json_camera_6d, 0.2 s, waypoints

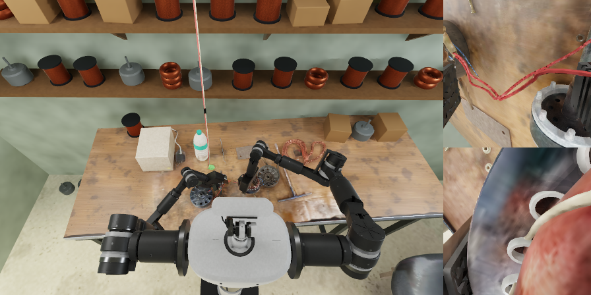R 136 243 1353, -11 73 68, 50 -55 67, 32. L 5 216 1402, 66 32 68, -75 40 53, 60. Camera 1380, -1 -57 -82
{"right": {"position": [0.136, 0.243, 1.353], "rotation": [-0.861, -0.410, 0.300, 0.496, -0.550, 0.672], "gripper": 0.032}, "left": {"position": [0.005, 0.216, 1.402], "rotation": [0.107, 0.859, -0.500, -0.745, 0.403, 0.532], "gripper": 0.060}}

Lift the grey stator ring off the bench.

{"right": {"position": [0.139, 0.230, 1.349], "rotation": [-0.798, -0.486, 0.356, 0.567, -0.408, 0.715], "gripper": 0.000}, "left": {"position": [0.006, 0.213, 1.399], "rotation": [0.120, 0.858, -0.499, -0.703, 0.429, 0.568], "gripper": 0.060}}
